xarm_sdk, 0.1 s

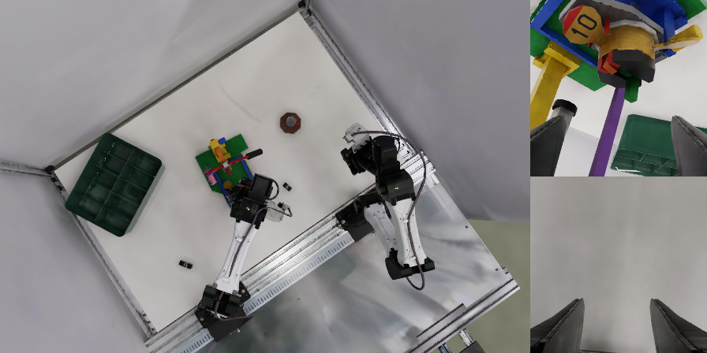R 189 -334 219, 66 6 -75, 10 -100 0, 49. L 282 30 162, 20 -2 -98, -60 79 -14, 73. Camera 205 -15 1425, 6 -4 -100, -56 -83 0
right.set_servo_cartesian([188.8, -333.9, 219.2, 179.8, -41.6, 5.6])
right.set_gripper_position(489)
left.set_servo_cartesian([282.2, 30.3, 162.5, -171.7, 8.4, -141.4])
left.set_gripper_position(735)

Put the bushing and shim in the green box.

right.set_gripper_position(490)
left.set_servo_cartesian([280.0, 32.5, 163.2, -172.8, 7.9, -141.6])
left.set_gripper_position(744)
